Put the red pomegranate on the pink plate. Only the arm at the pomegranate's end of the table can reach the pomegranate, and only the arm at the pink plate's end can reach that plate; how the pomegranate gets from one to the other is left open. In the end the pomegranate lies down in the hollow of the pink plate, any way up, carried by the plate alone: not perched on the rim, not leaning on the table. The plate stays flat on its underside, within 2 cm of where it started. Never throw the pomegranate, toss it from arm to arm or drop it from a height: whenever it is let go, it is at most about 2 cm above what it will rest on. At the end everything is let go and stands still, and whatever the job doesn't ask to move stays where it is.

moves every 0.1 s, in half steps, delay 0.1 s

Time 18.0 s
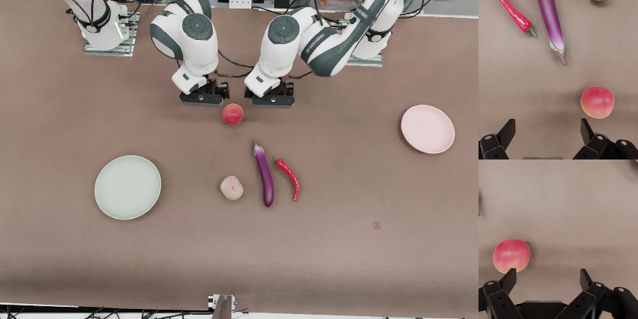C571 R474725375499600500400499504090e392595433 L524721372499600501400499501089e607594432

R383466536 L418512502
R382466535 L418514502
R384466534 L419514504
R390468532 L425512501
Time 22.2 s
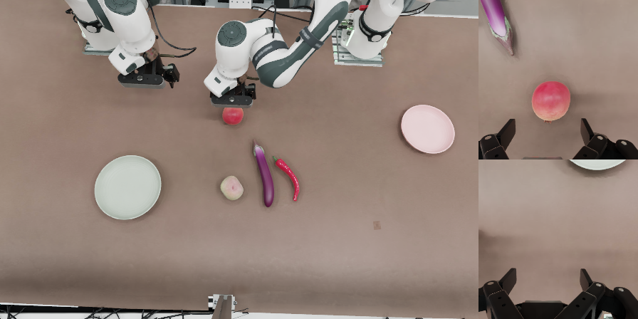C571 R437715383500600500400500503090e373586462 L498732377500600501400500502089e592606419

L496526483
L495540482
L494550483
L492554488
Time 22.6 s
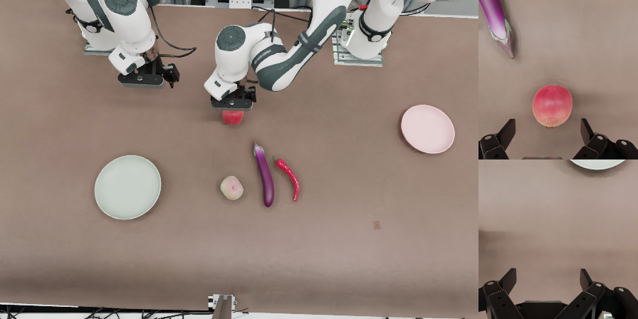C571 R437715383500600500400500503090e373586462 L499735375501600500400501502089e591608418

L488556493
L488554496
L489552498
L489550498
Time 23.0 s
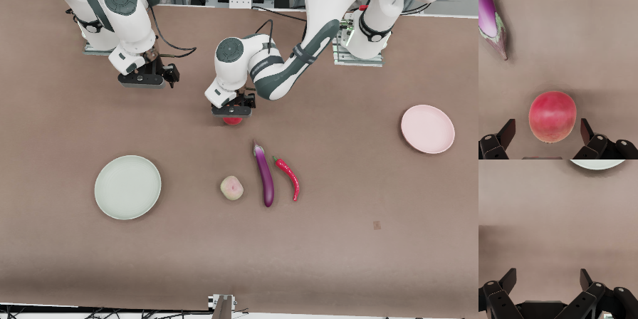C571 R437715383500600500400500503090e373586462 L499743374502600501400502502089e588612415

L491550496
L491544496
L491540496
L491530496
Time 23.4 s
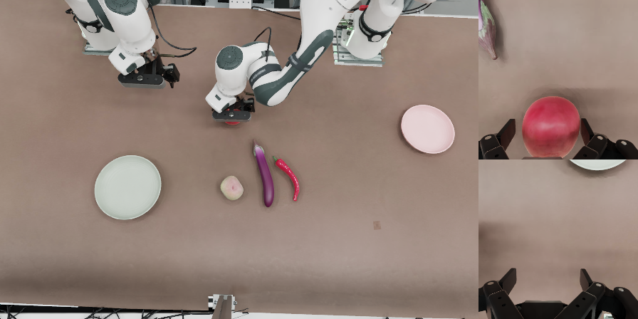C571 R437715383500600500400500503090e373586462 L499751375502600501400502502089e586616413

L491522496
L491508496
L491498496
L491492496496500505460
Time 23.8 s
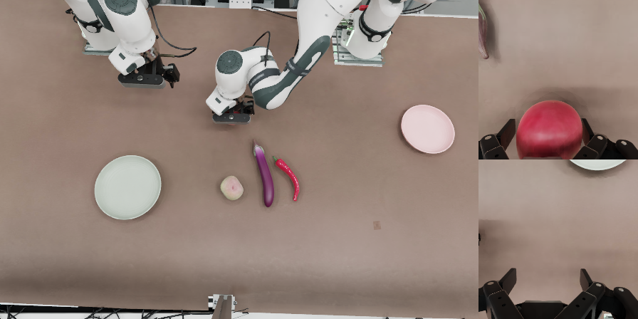C571 R437715383500600500400500503090e373586462 L498755375502600501400502502089e585618412

L492492495498500504460
L493494497498500504460
L496496498498500504460
L496496498498500504460
